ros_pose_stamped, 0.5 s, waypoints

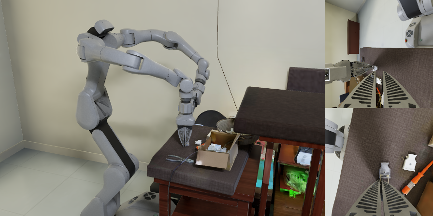R 525 -98 20, 1 -6 -100, 97 25 0, 1. L 490 112 102, -3 -81 -59, -3 59 -81, 17. Camera 967 -1668 823, -32 88 -34, 94 34 0
right_pose: {position: {x: 0.5253, y: -0.0978, z: 0.0202}, orientation: {x: 0.610, y: 0.792, z: -0.021, w: 0.023}}
right_gripper: {position: 0.0015}
left_pose: {position: {x: 0.4903, y: 0.1116, z: 0.1017}, orientation: {x: 0.007, y: -0.891, z: 0.455, w: 0.018}}
left_gripper: {position: 0.0166}

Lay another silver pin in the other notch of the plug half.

right_pose: {position: {x: 0.5267, y: -0.0983, z: 0.0212}, orientation: {x: 0.611, y: 0.791, z: -0.021, w: 0.025}}
right_gripper: {position: 0.0081}
left_pose: {position: {x: 0.4906, y: 0.1114, z: 0.1019}, orientation: {x: 0.007, y: -0.891, z: 0.454, w: 0.018}}
left_gripper: {position: 0.0174}
